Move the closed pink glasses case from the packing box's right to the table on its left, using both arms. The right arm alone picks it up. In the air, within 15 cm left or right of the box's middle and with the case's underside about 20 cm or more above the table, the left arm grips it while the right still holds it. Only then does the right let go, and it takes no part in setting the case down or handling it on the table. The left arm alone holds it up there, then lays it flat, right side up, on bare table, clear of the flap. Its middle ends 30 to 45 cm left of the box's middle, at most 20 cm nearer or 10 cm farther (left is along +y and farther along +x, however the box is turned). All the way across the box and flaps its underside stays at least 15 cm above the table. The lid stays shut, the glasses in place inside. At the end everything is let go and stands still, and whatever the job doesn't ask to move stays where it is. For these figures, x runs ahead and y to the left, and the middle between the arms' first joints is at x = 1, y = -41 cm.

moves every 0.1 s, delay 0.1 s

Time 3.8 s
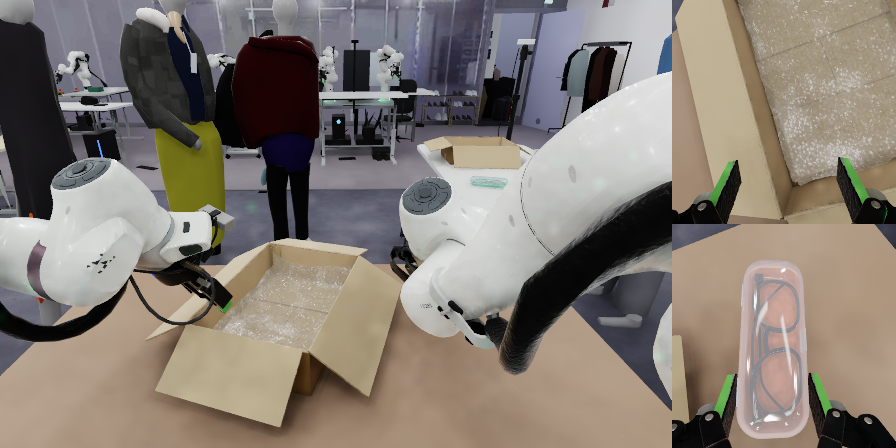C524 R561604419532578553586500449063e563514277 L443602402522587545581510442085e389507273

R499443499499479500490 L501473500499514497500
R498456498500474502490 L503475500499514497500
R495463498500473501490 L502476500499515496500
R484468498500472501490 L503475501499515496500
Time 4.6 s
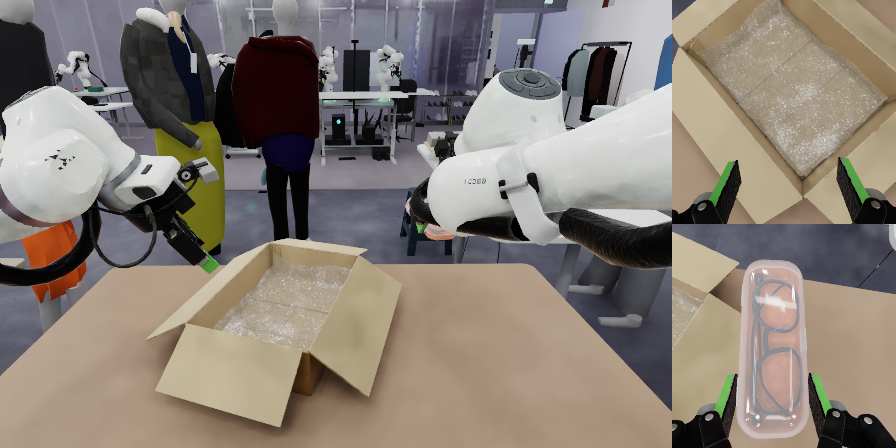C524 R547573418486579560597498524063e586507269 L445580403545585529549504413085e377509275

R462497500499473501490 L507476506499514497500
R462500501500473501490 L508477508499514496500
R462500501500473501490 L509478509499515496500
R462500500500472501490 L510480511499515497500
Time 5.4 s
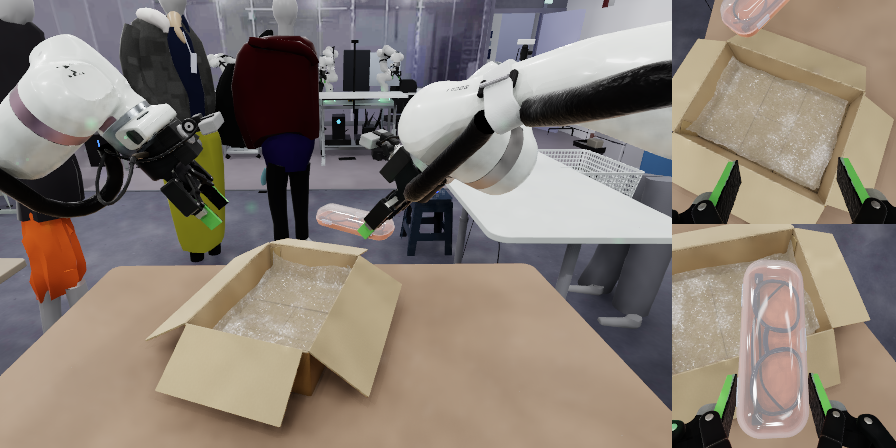C524 R515574417447579530548499588063e591506288 L454564410559580505508500400085e384507291

R462500500499473501490 L518491517500510498500
R460500502499473500490 L514495515500506498500
R457500502500474500490 L511497512499503499500
R458501502500483500490 L505498506
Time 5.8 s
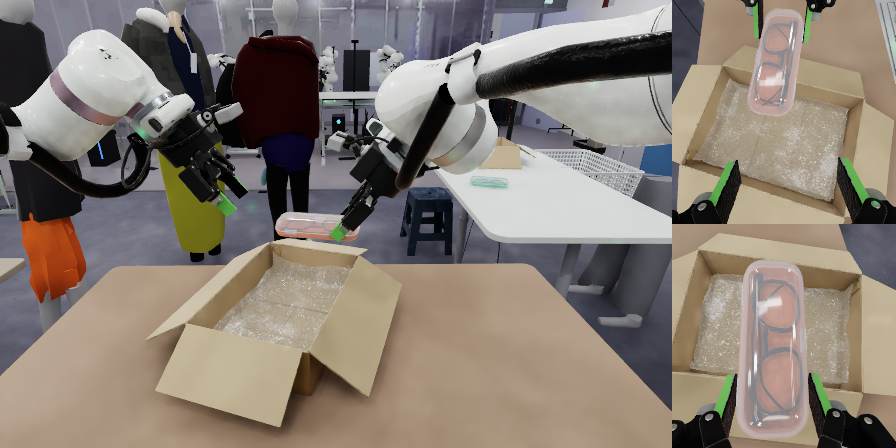C524 R497575416439579506509500600063e587509302 L460562416561579499498500400085e394508300

R464500502500491500490 L501499502
R482499501
R496499501
R504499502
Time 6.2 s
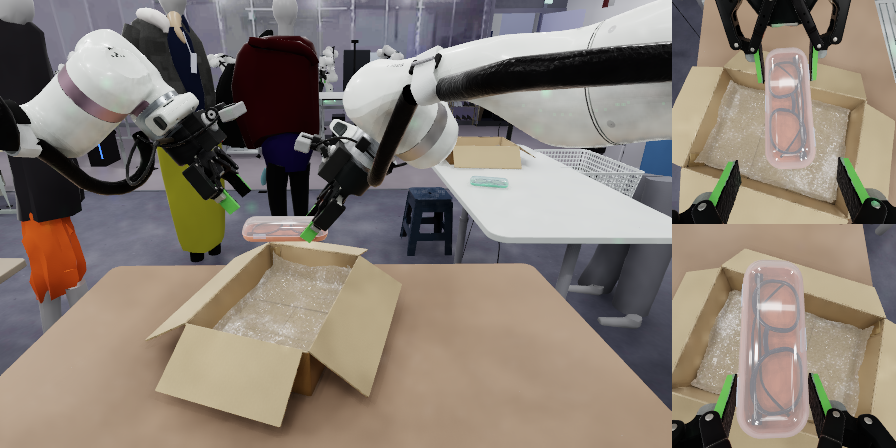C524 R488576416438579501501500600063e584512310 L460562417561579498498499400085e395508301

hold
hold
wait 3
L509510500501499499500
L517521500
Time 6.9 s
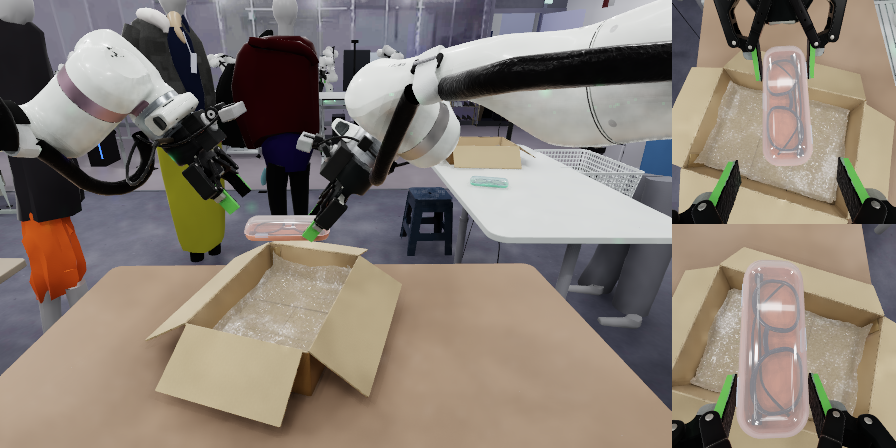C524 R488575416439579501501500600063e584512309 L461562416561579498498499400085e396508301

L522529501
L520527502500499500500
L515519502
L511514501
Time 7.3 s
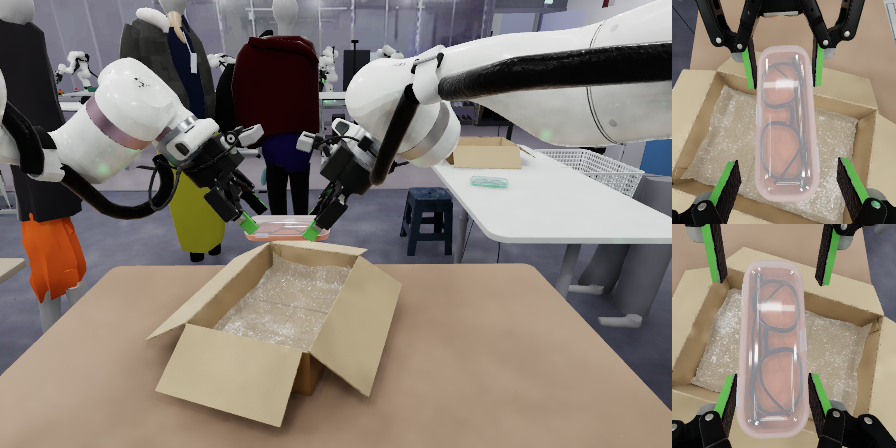C524 R488575416439579501501500600063e584512309 L470574416562579499499500400085e398508302

L505506501501499500460
L501502502500499500460
L500500501500500500460
L500500500500500500460
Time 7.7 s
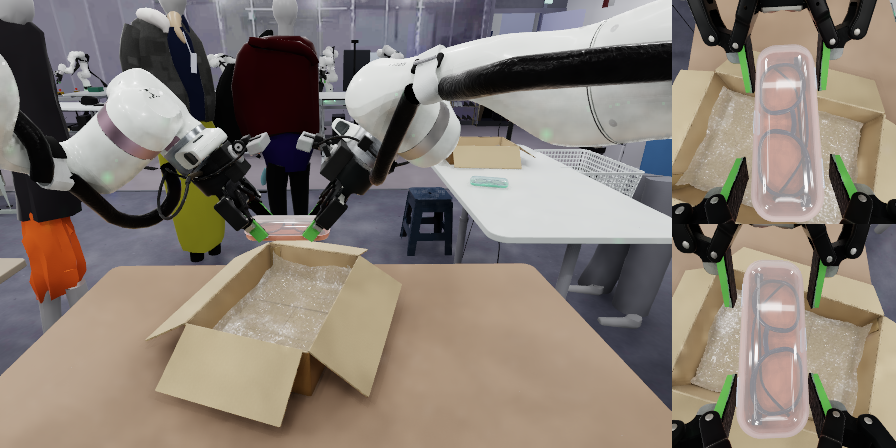C524 R488575416439579501501500600063e584512309 L471575416562578500500500400065e399508303

L500500500500500500460
L500500500500500500460
L500500500500500500460
L500500500500500500460
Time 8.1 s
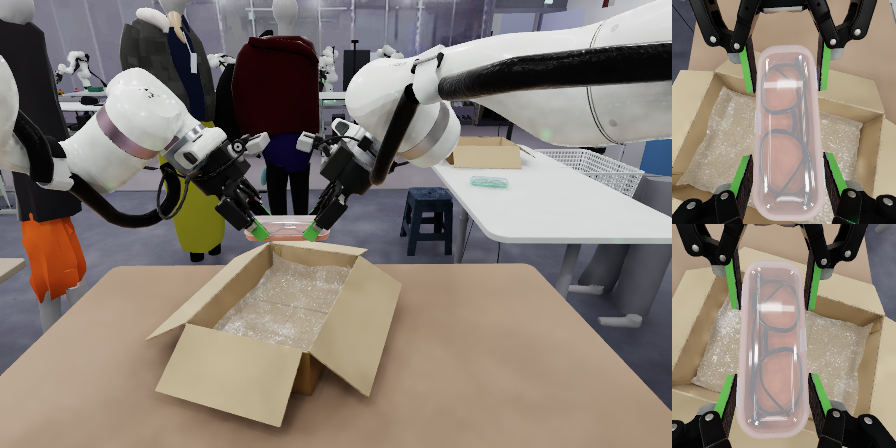C524 R488575416439579501501500600063e584512309 L471575416562578500500500400063e399508303

R500500501500501500522
R500500501500501500522
R500500501500501500522
R500502498500499500515
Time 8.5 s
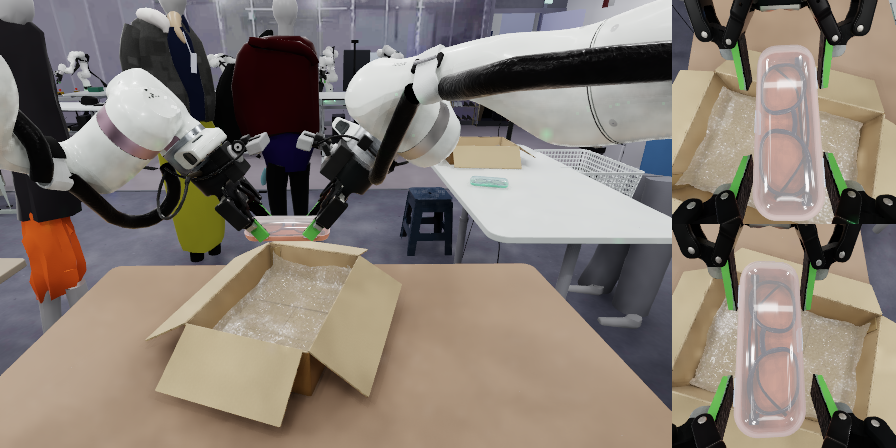C524 R488575417439579502503499600079e584512309 L471575416562578500500500400063e399508303

R508494497499499500506
R516486498
R527473498
R531469497
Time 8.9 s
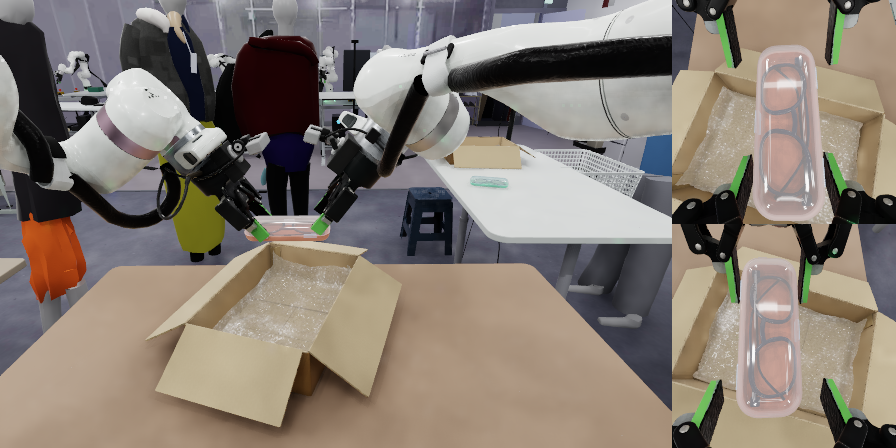C524 R494569417439579502502500600085e586511307 L471575416562578500500500400063e398508302

R534468497 L486500498
R534468498 L472500495500499500490
R526475498 L452500490500494500490
R519481498 L444500488500490500490
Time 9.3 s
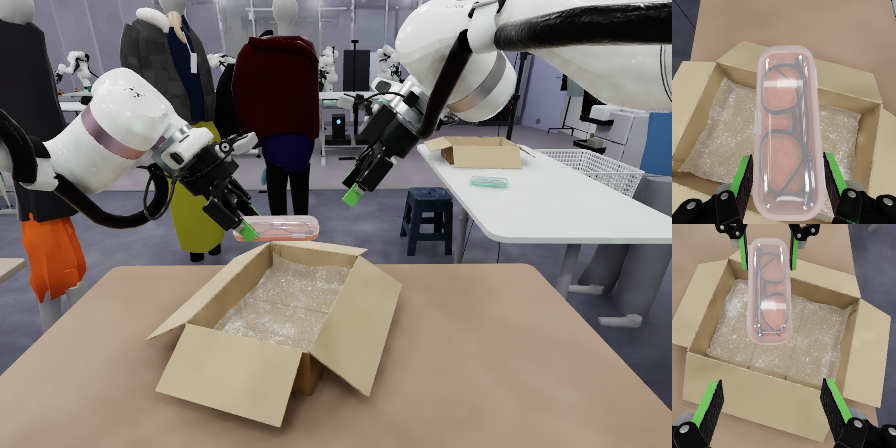C524 R508555416439579502502500600085e589509303 L460575415562578502504500400063e392508298

R508493498 L439502486500487501490
R502498499 L438502487500486501490
R499501499 L439502487501486501490
L439502487500486500490
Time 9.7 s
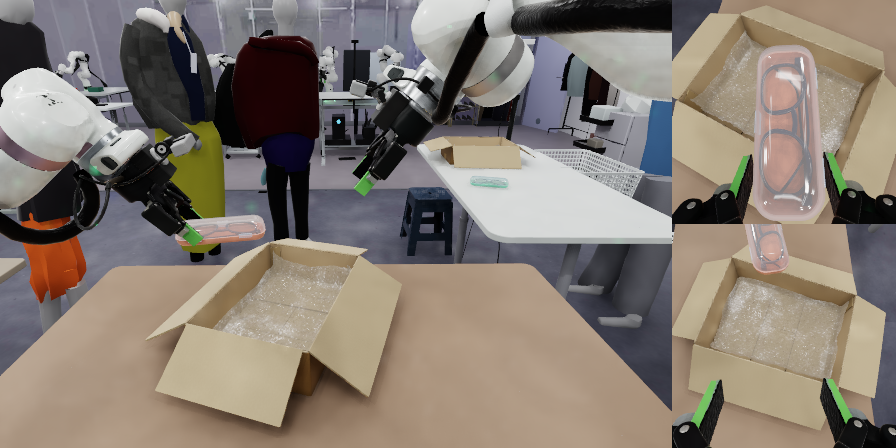C524 R510553416439579501502500600085e590509302 L433574411560578515525500403063e377508284

L439502487500485500490
L439502488500485501490
L440502487500486501490
L439502488500486501490
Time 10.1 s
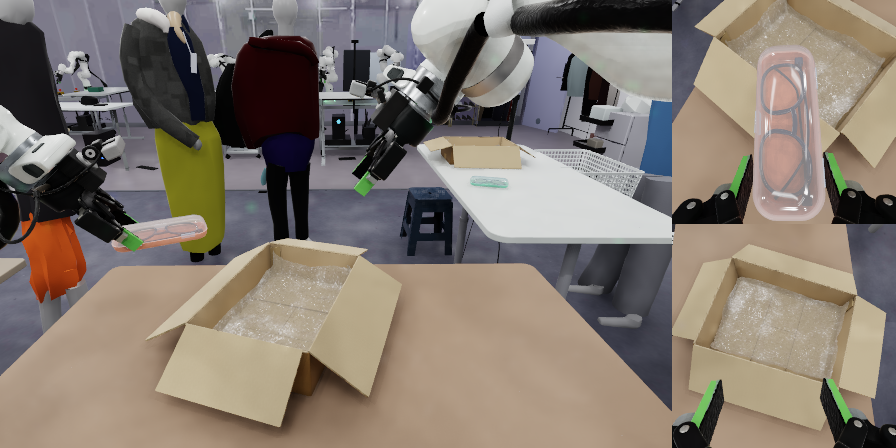C524 R510553416439579501502500600085e590509302 L406575406555579528546500411063e370511270

L439505488500486500490
L440508488500486500490
L449526490500486500490
L457540492500487501490
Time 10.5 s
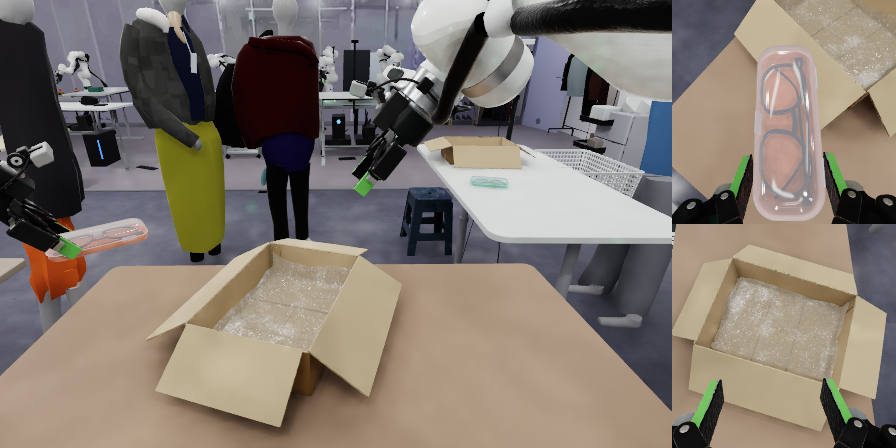C524 R510554416438579501502500600085e590509302 L380578402548578540564500423063e369514261

L477558496500493501490
L489562499500497500490
L499565503
L500565503
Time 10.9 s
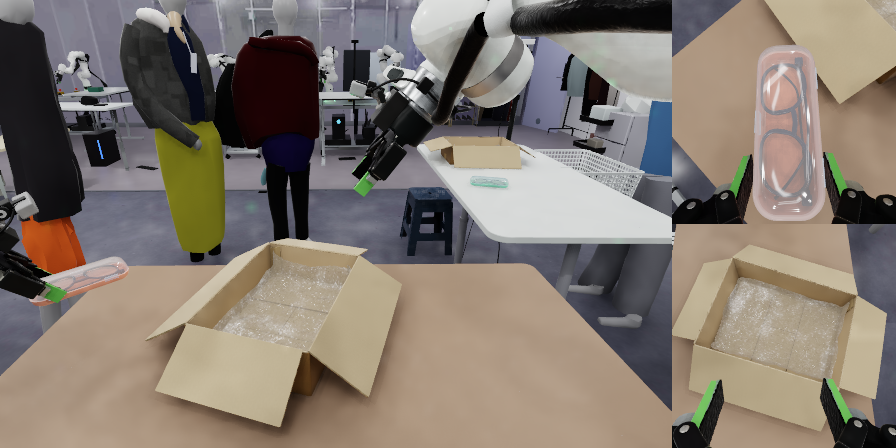C524 R510554416438579501502500600085e590509302 L374604400544579543570500428063e367514264

L501561502
L500557502
L500543503
L499532502
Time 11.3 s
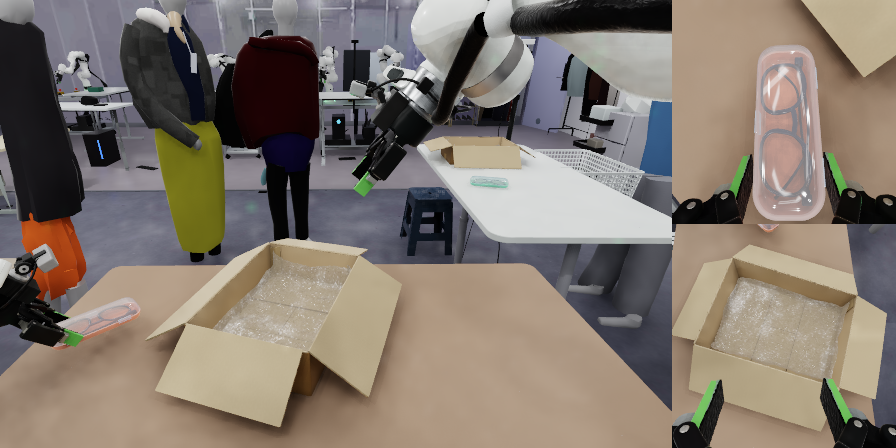C524 R510554416438579501502500600085e590509302 L374627400544579543570500428063e363513276

L499519502
L499514501
L500507501
L500503500
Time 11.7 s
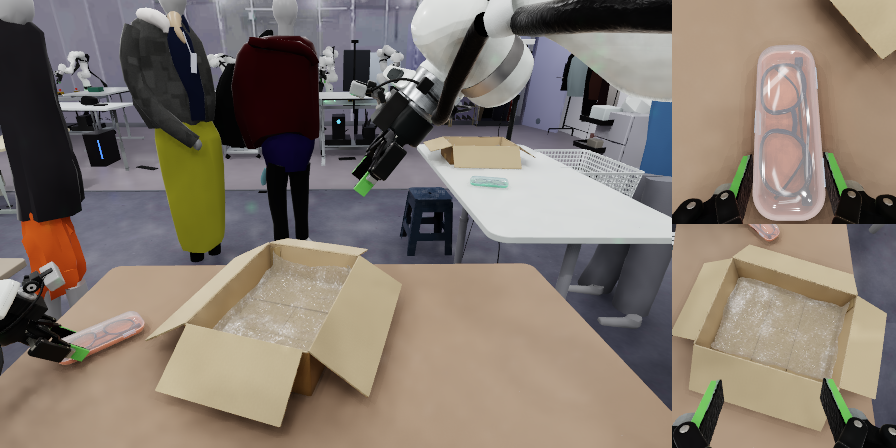C524 R510554416438579501502500600085e590509302 L374632400545579543570500428063e361514282

hold
hold
L499501500500500501522
L499501500500500501522
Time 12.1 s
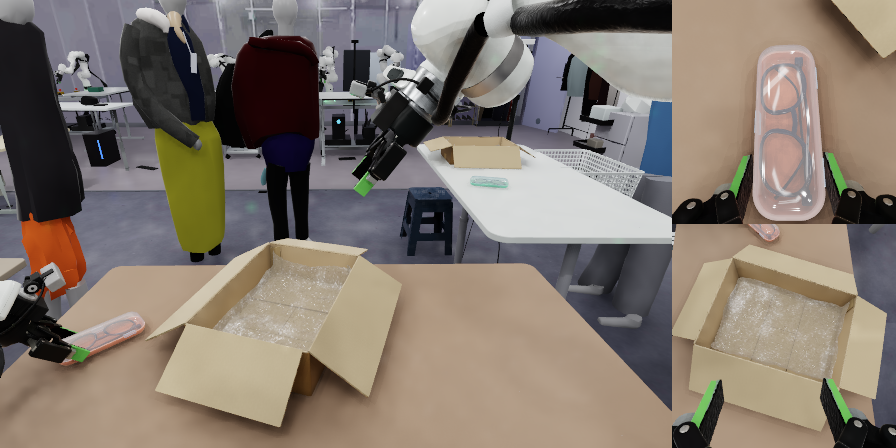C524 R510554416438579501502500600085e590509302 L374632400544579543570500428063e360514282

L500501500500500500522
L500501499500500500515
L497488496500501500507
L494474493
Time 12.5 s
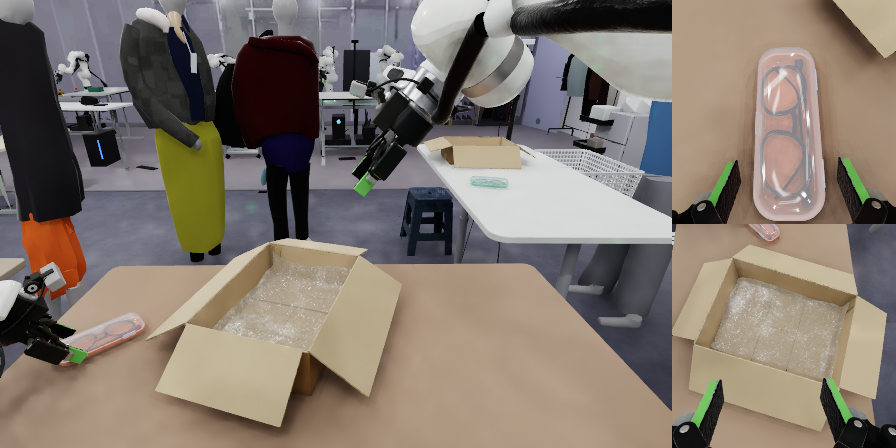C524 R510554416438579501502500600085e590509302 L374631401544579543570501428085e362514278

L488456487
L485448483
L487455483
L490466486
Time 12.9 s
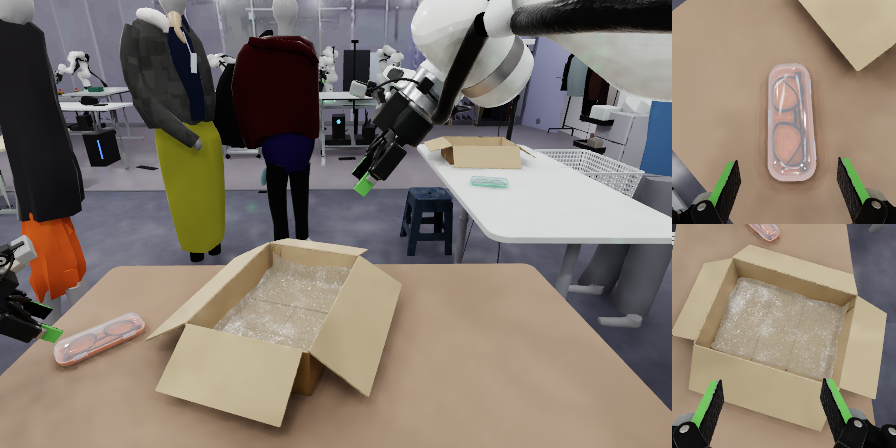C524 R510554416438579501502500600085e590509302 L368611395545578544569501428085e366514266

L497486494
L499497498
L501503500
L500502500
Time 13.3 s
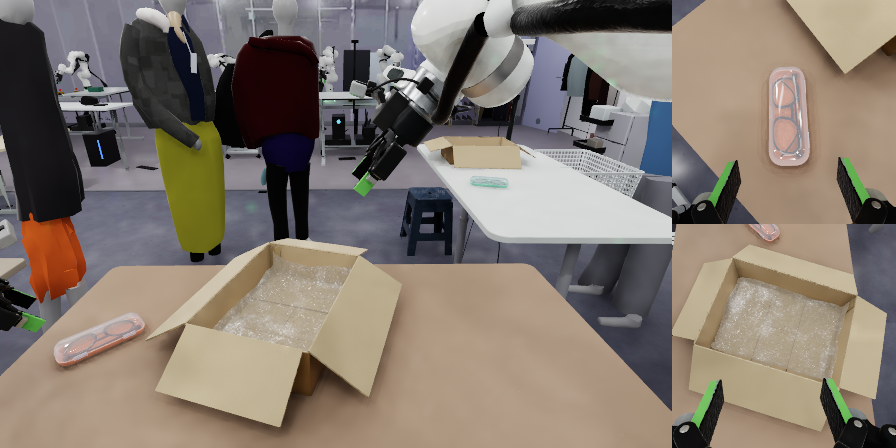C524 R510554416438579501502500600085e590509302 L367607393544579543569500428085e368515260

hold
hold
hold
hold
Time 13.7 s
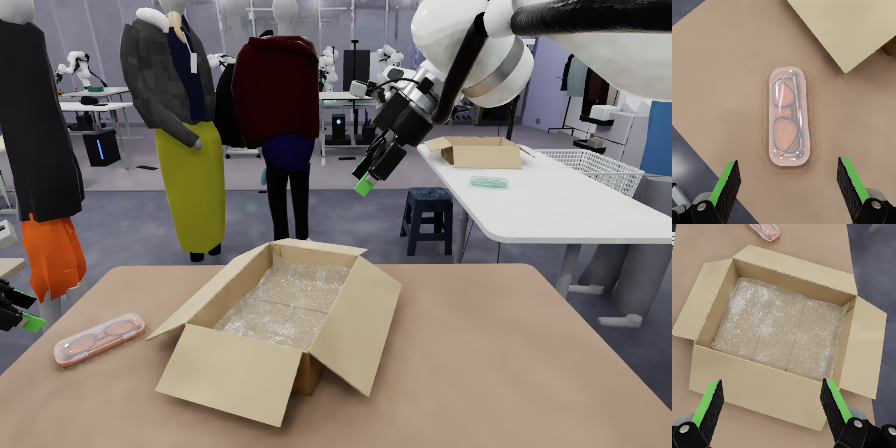C524 R510554416438579501502500600085e590509302 L367607393544579543569500428085e368515260

hold
hold
hold
hold
